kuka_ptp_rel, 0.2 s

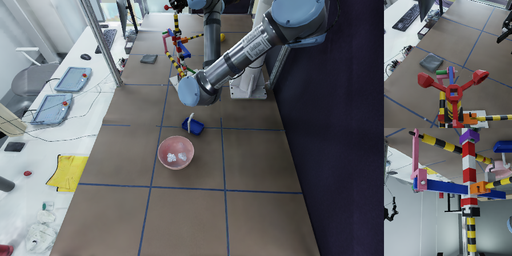R joints 51 -85 121 -9 107 -149, 446 -220 479, 47 86 -22, -88 48 1, 44. L joints -55 -148 -119 -78 -128 -12, 474 27 556, 26 -51 -82, -88 -48 2, 14. Camera 360 1117 1016, 3 -58 -82, -100 -4 -2

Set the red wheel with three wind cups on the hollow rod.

R: GRIP(44.5)
L: PTP_REL {A1 0.08, A2 0.20, A3 0.02, A4 -0.25, A5 -0.01, A6 0.11}
L: GRIP(0.0)
